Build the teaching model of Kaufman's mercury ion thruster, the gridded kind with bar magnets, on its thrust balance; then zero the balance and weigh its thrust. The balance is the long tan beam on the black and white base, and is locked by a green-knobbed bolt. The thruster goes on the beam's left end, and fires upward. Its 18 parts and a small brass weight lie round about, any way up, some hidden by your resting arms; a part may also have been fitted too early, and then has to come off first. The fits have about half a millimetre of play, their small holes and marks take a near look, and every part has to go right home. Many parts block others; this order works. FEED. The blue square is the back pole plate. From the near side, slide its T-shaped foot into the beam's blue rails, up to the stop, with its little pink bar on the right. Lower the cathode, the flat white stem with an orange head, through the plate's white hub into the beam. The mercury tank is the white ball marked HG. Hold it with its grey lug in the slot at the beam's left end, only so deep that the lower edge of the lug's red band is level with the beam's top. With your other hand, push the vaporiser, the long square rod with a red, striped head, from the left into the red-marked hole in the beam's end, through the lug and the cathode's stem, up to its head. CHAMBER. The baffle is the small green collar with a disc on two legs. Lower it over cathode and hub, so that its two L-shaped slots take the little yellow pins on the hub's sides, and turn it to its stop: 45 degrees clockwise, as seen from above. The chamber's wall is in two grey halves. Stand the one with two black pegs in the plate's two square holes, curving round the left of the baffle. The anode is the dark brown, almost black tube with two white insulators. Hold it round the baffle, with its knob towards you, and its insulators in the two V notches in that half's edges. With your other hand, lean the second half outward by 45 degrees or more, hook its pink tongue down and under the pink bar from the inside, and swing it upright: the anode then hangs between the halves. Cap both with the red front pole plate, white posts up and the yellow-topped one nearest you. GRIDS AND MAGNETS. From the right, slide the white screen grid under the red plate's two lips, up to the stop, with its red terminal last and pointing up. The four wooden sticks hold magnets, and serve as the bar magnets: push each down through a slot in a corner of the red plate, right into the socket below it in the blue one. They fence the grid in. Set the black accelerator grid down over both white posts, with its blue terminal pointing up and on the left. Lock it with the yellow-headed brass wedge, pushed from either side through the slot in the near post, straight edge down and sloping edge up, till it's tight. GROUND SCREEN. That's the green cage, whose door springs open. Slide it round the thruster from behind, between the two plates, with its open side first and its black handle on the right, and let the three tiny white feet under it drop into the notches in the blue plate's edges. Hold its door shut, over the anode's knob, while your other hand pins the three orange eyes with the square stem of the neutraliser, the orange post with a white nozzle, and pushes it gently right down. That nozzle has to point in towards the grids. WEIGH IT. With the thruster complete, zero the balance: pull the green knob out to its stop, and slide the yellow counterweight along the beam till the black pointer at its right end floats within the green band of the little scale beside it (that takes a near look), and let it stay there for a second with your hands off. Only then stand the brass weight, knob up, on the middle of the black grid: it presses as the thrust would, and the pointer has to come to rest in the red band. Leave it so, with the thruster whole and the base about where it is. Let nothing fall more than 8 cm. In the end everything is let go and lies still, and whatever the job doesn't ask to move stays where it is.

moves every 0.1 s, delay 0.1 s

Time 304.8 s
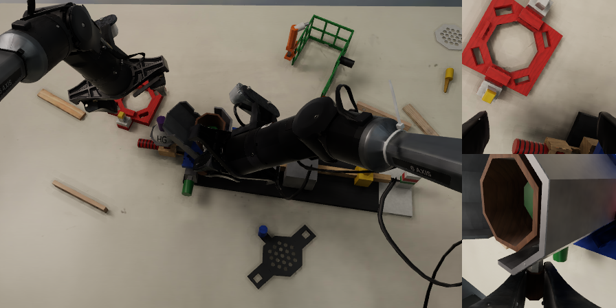C564 R488650319432573513572569490014 L460652354523596518592472528087

L522477474478463481500
L523481474477464481500
L523484473475464482500
L523486472474466483500
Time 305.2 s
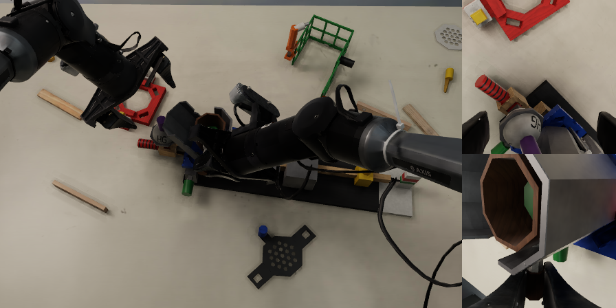C564 R488650319432573513572569490014 L467646347537592510564467569087

L522486472473467484500
L518487477477474487500
L514488482481480490500
L508491488489489494500
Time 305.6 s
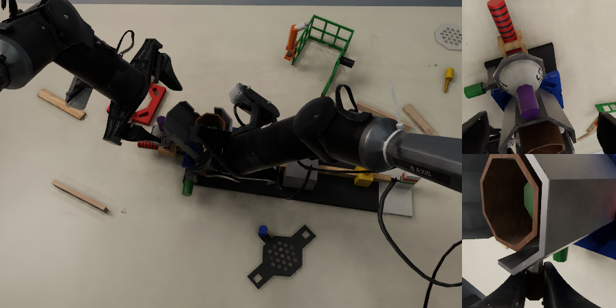C564 R488650319432573513572569490014 L474643340550587502530480593087

L504494492494495497500
L502495495497498499500
L501496495
L501496495
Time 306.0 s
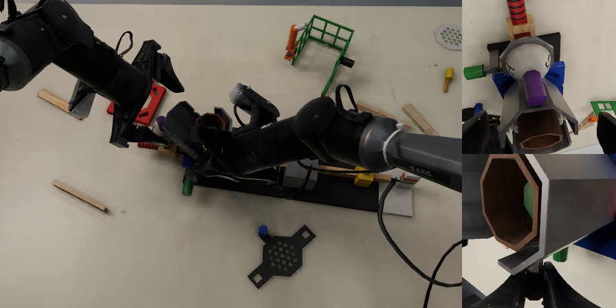C564 R488650319432573513572569490014 L475643338552585501523485596087

L500496495
L500497496
L500498498
hold
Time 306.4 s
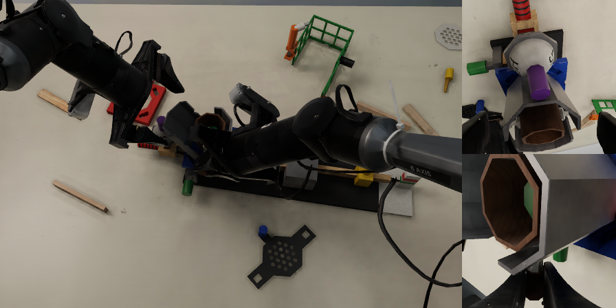C564 R488650319432573513572569490014 L476642337553585500523486596087

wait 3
L502504500499501499500
L504507500497501498500
L508515499494501495500
L510522499491501494500
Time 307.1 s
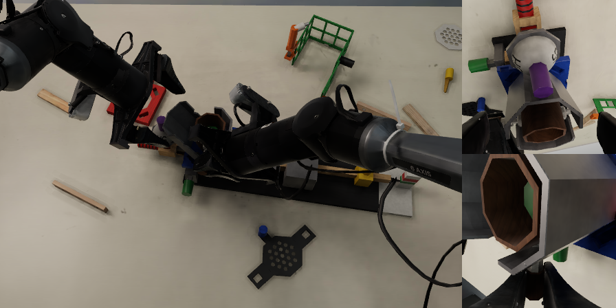C564 R488650319432573513572569490014 L476642337554584498523487597087

L512526500490501493500
L512528499489501492500
L511524500491501493495
L509519500493501493495
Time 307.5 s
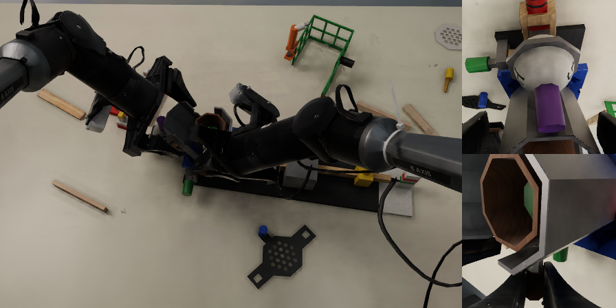C564 R488650319432573513572569490014 L481650336560579488523497597086

L506513501495500495500
L504509502497500496500
L502506502
L500504502
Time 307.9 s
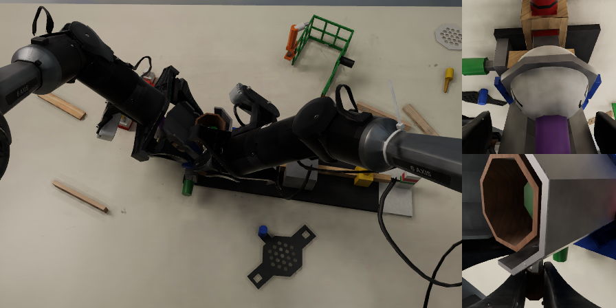C564 R488650319432573513572569490014 L483654335564575484523501597082

L499503502
L499504502
L499504502
L499503502500500500495
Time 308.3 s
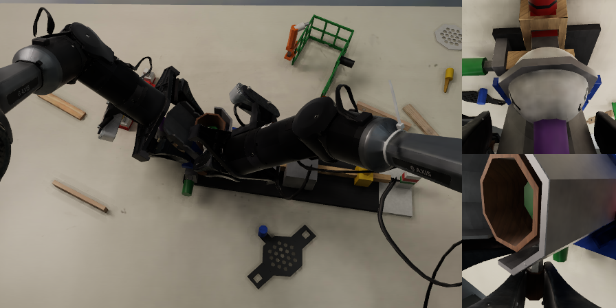C564 R488650319432573513572569490014 L484654335565575484523502597082

L499501502500500500495
L499500502500500500490
L500499501500500500490
L500500500500500500490
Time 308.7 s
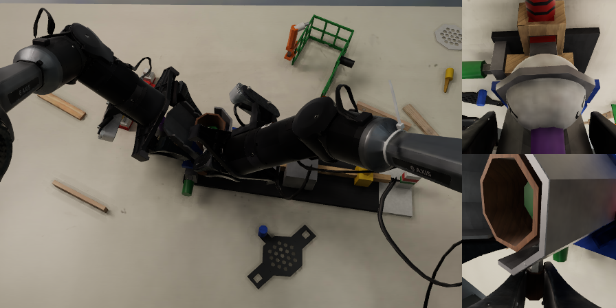C564 R488650319432573513572569490014 L483655335565574484523502597072

L500500500500500500490
L500500500500500500490
L500500500500500500490
L500500500500500500495
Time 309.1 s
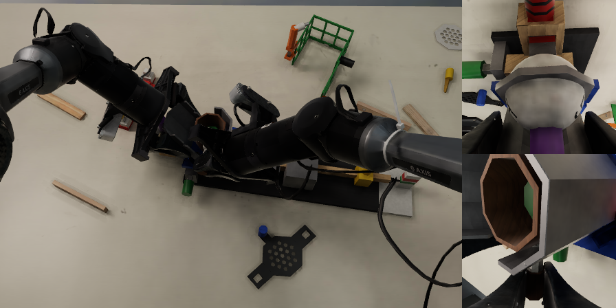C564 R488650319432573513572569490014 L483655335565574484523502597066

L500500500500500500495
L500500500500500500495
L500500500500500500505
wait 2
L501500499
L503499499500499501500
L503499499500497502500
L503499500500495503500
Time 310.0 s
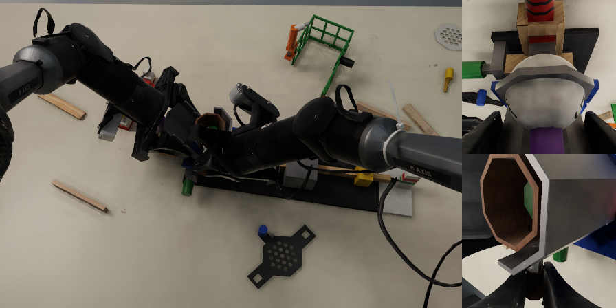C564 R488650319432573513572569490014 L483655336565574484522502597066

L504499500501495505500
L504499499501495507500
L503499498501496508500
L502499498502497508500
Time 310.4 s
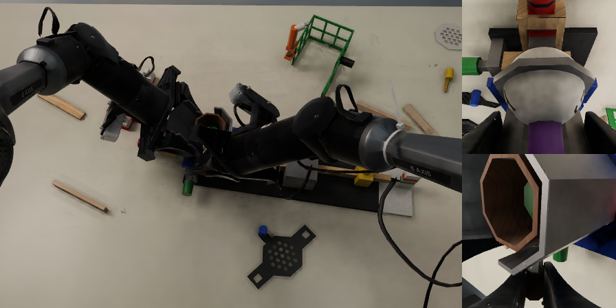C564 R488650319432573513572569490014 L484655336562577486518503598066

L501499499502498508500
L501499500502499508500
L501499500502499507500
L500499501503499506500
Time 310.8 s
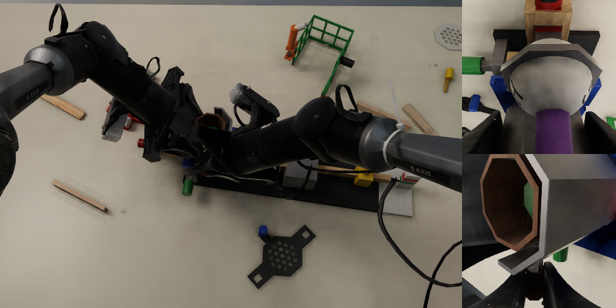C564 R488650319432573513572569490014 L485655335556582487516504599066

L500499501503499504500
L500499501502499503500
hold
hold
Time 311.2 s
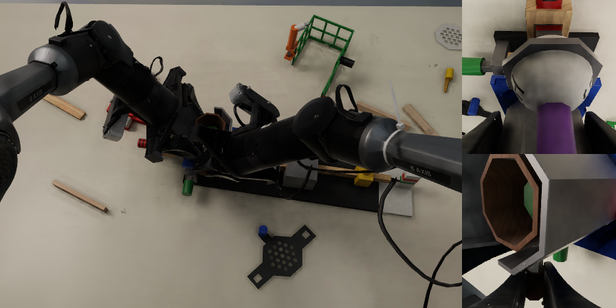C564 R488650319432573513572569490014 L485655335554584488516504599066

hold
hold
hold
hold
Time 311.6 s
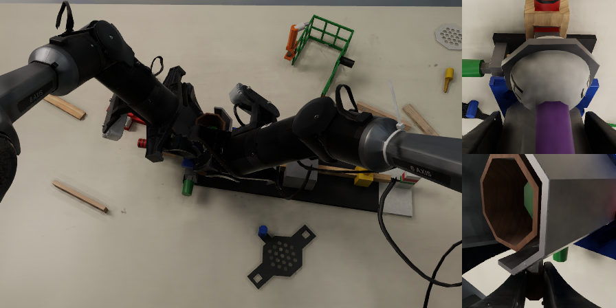C564 R488650319432573513572569490014 L485655335552585489515503599066

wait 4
L500500500500500501500
L500500500501500503500
L501500500501500504500
L501500501501500505500
L501499502502500506500
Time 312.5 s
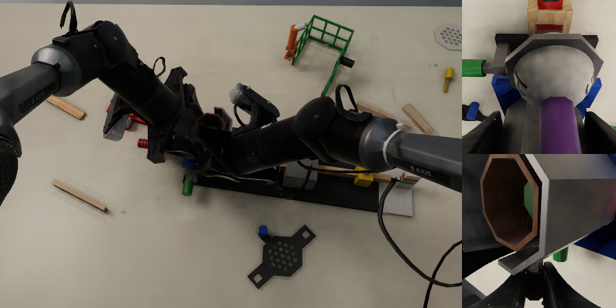C564 R488650319432573513572569490014 L485655335550586489515503599066

L501499503502500506500
L500500503502500506500
L500500503502500506500
L500500502502500506500
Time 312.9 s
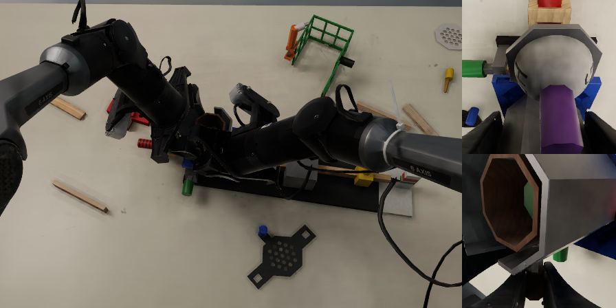C564 R488650319432573513572569490014 L485655335544589490515503599066

L501500502502500506500
L501501502502500506500
L501501502501500506500
L500501502501500506500
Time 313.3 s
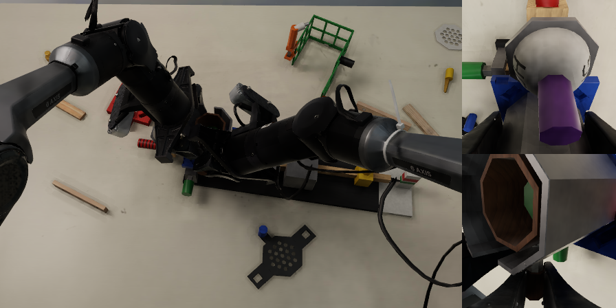C564 R488650319432573513572569490014 L486655335538592492515502599066

L500501502501500505500
L500502501500500504500
hold
hold
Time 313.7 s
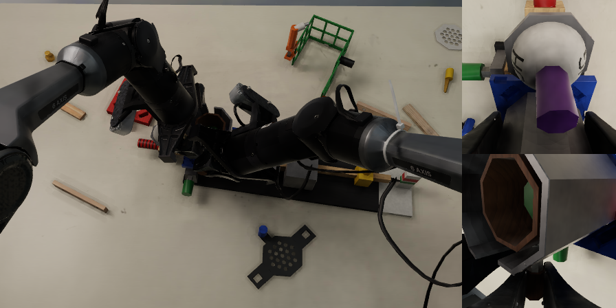C564 R488650319432573513572569490014 L486655335533594493515502599066

hold
hold
hold
hold
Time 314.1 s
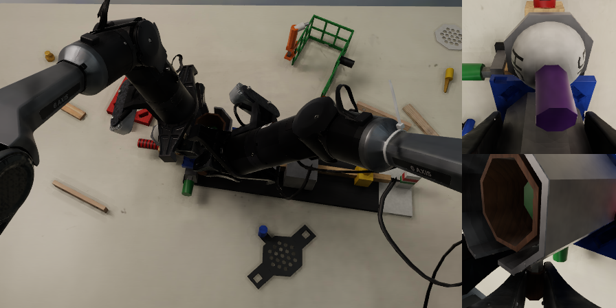C564 R488650319432573513572569490014 L486655335533594493515502599066

hold
hold
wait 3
L500501500501500500490
L499503500
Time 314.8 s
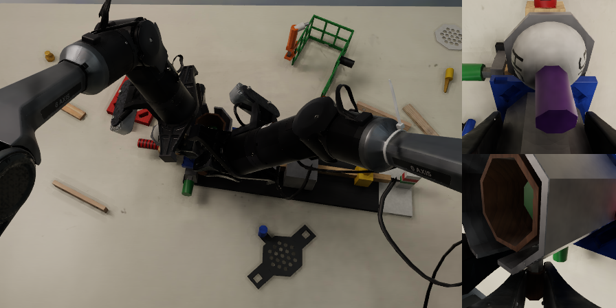C564 R488650319432573513572569490014 L486655335533594492515503599066

L499503499
L499502499
L499502499501500501514
L499502499501500501508
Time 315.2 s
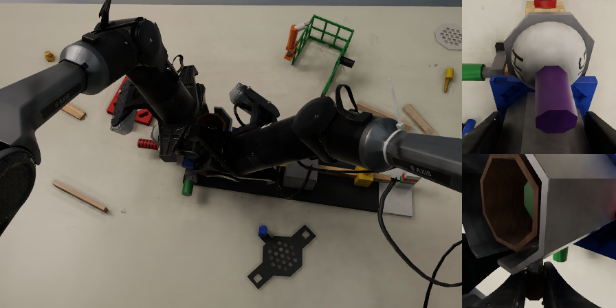C564 R488650319432573513572569490014 L486655335533594493515503599067

L499502499
L499502498
L499500498
hold
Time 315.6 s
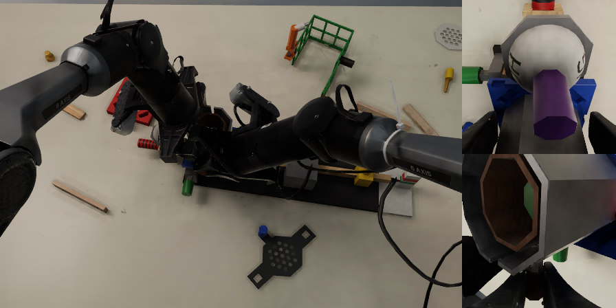C564 R488650319432573513572569490014 L486656336532595494515502599073

hold
L497498500
L494497502
L490494503501500498500
L486490504
L483482504502503493513
L482476502503505489513
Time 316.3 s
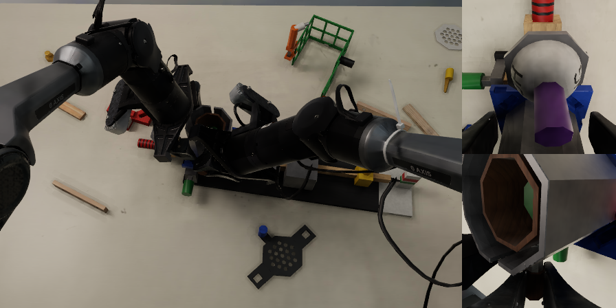C564 R488650319432573513572569490014 L483655336532594495515501599076

L483470501505507485507
L484467500507507483500
L489471500507507485500
L492476500506506488500
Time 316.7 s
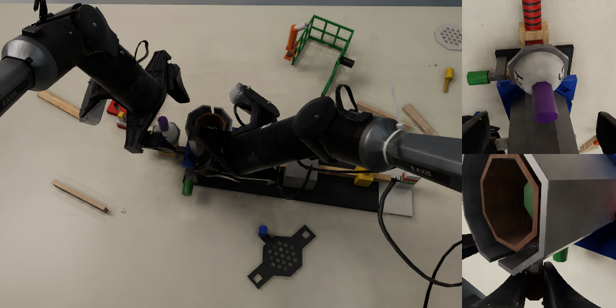C564 R488650319432573513572569490014 L477646337546589498520492598086

L496485500504504492500
L499491499502502495500
L500494499
L500495499
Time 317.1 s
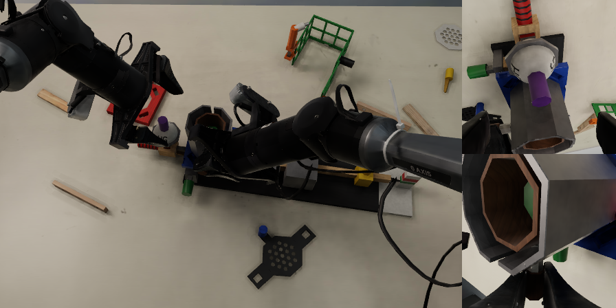C564 R488650319432573513572569490014 L475643338552586500522486597086

L500495499
L501495499
L501496499
L500498500
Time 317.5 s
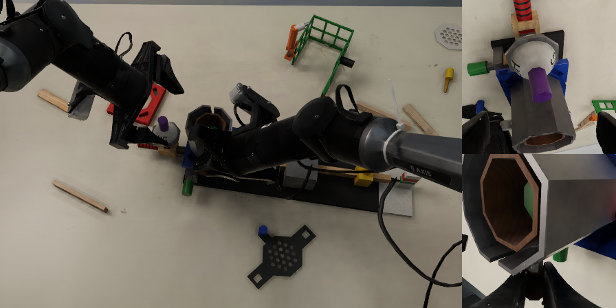C564 R488650319432573513572569490014 L476642337553585500523486596086

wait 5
R500501500
hold
R500502500
hold
hold
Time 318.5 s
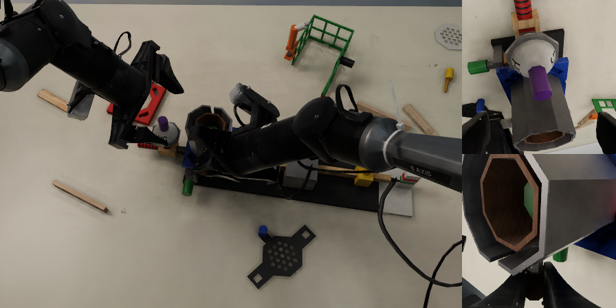C564 R488650319432572513572569490014 L476642337553585500523486596086

R500501500500500500517
R500501500500500500517
R501501500500500500512
hold
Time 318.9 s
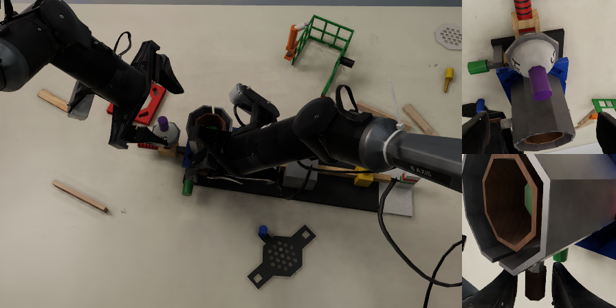C564 R488650319432572513572569490029 L476642337553585500523486596086

hold
hold
R504496500 L497501503504505503514
R508492499 L493503506508509505514
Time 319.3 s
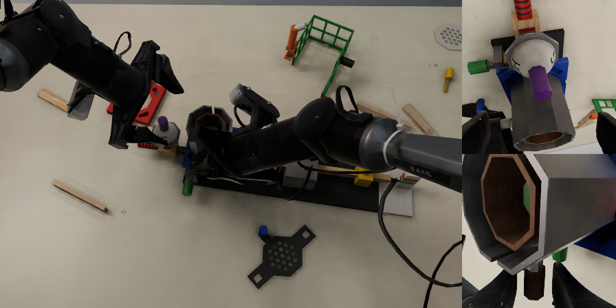C564 R488650319432572513572569491030 L476642337553585500523486596089

R516485497 L487506513516518509507
R521478495500499499500 L481509520522526513500
R520480491505491496540 L477510526526531516500
R516483487509485493540 L475512529527534518500
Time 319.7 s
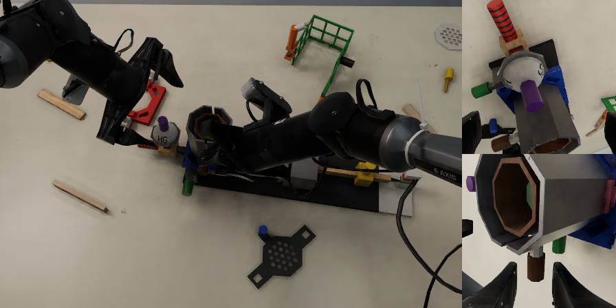C564 R493645319432572513572569491037 L472642340546589503544474586099

R509491482515475490540 L474513530526535520500
R504496480520467487524 L473514530525536520500
R502498481524462486510 L474518531524537521500
R501498482526459486500 L475523531523538521500
